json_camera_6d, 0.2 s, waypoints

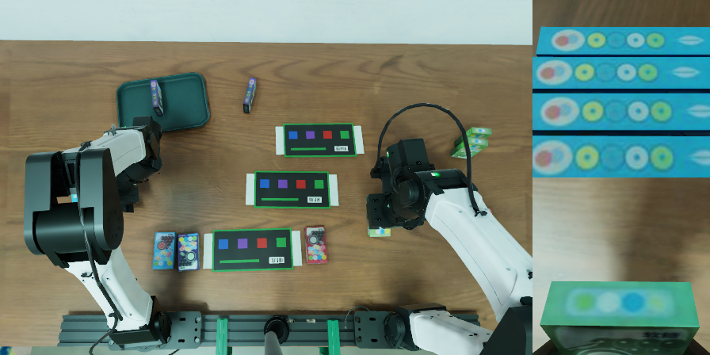R 252 87 744, -1 28 96, 100 -2 2, 46. L -380 38 794, -75 39 54, -25 -91 32, 82. Camera 799, 1 -33 -94
{"right": {"position": [0.252, 0.087, 0.744], "rotation": [-0.028, -0.960, 0.280, 1.000, -0.024, 0.017], "gripper": 0.046}, "left": {"position": [-0.380, 0.038, 0.794], "rotation": [-0.614, -0.106, -0.782, -0.248, -0.915, 0.318], "gripper": 0.082}}

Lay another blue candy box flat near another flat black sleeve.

{"right": {"position": [0.195, 0.119, 0.745], "rotation": [-0.015, -0.849, 0.529, 1.000, -0.018, -0.001], "gripper": 0.044}, "left": {"position": [-0.374, 0.035, 0.789], "rotation": [-0.610, -0.102, -0.786, -0.244, -0.919, 0.308], "gripper": 0.079}}
